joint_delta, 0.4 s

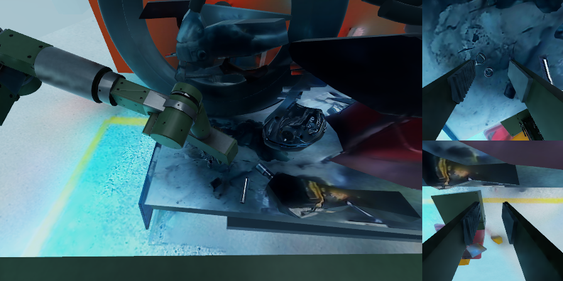R joints 73 36 -45 -130 131 84 63, 263 -410 223, 0 0 -100, -10 -99 0, 31. L joints -12 91 10 -107 -83 71 -75, 469 -12 64, 22 -17 -96, -58 -81 1, 48. Torso joints 427. Base. Head 0 52. Camera 141 -2 555, 61 -1 -79, -1 -100 0

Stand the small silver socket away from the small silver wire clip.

R500500500500500500500499 L496500498496487513497499 B500500500 E500500
